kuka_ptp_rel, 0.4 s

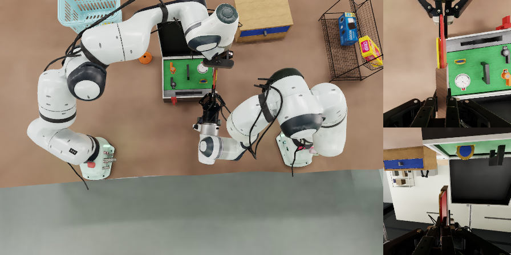R joints 75 32 21 -128 -84 66 -18, 232 -102 204, 97 -17 16, 17 99 1, 4. L joints -34 42 -46 -73 34 104 110, 345 -120 252, 7 -1 -100, 16 99 0, 17. Camera -156 16 1217, 20 0 -98, -6 -100 -1

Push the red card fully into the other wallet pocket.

R: PTP_REL {A1 -0.59, A2 -0.26, A3 -0.60, A4 -0.47, A5 -0.99, A6 0.50, A7 -0.40}
R: GRIP(0.4)
L: PTP_REL {A1 -0.06, A2 0.09, A3 0.01, A4 0.16, A5 0.04, A6 -0.07, A7 0.02}
L: GRIP(0.3)
